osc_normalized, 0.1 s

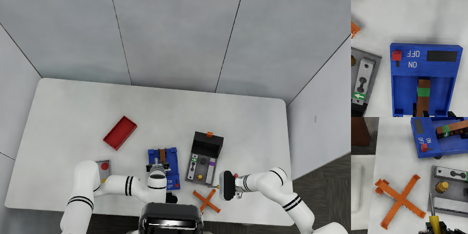R 254 -201 95, 7 33 -94, 100 4 9, 15. L 330 62 97, 43 7 -90, -15 99 0, 35. Camera 53 -22 1323, 37 2 -93, 6 -100 0

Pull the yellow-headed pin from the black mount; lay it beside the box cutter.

[-0.036, -0.039, -0.011, 0.004, 0.017, -0.001, 0.68, -0.010, -0.019, 0.009, 0.002, -0.012, 0.016, -0.15]
